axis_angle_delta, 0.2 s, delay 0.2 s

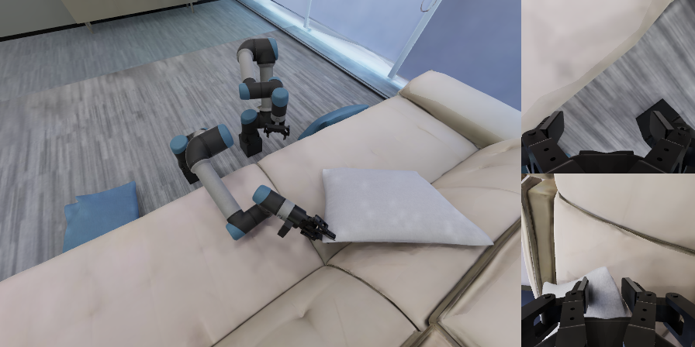R 919 76 574, 89 44 -11, -2 -19 -98, 33. L 326 259 438, -4 3 -100, -66 -75 0, 85. Camera 932 -208 1243, -46 27 -85, 51 86 0

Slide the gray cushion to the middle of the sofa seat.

right position: -3.5 -1.2 0.1; gripper: 0.0
left position: 0.0 0.0 0.0
